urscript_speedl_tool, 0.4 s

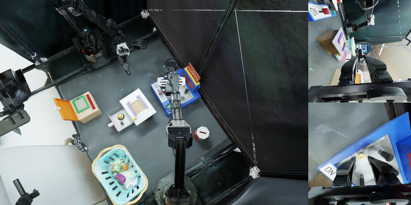R 96 1156 462, 0 98 19, 100 0 0, 36. L -139 983 484, 31 0 -95, 0 -100 0, 18. Camera 1193, 0 95 30, 100 0 0

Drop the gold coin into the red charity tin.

speedl(in_tool([-0.002, 0.001, 0.002, 0.00, -0.02, 0.00]), a=5) # right
rq_move(127) # right
speedl(in_tool([0.000, 0.000, 0.000, 0.00, 0.00, 0.00]), a=5) # left
rq_move(198) # left
